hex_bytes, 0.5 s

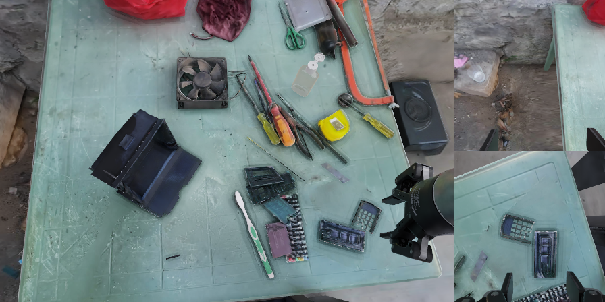R 303 532 72, 0 100 0, -23 0 -97, 57. L -502 271 99, -3 88 48, 100 -2 10, 87. Camera 692, 5 94 33, 100 -5 0

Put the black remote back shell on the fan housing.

7AE87DA0580080080057A80080080080080080001C
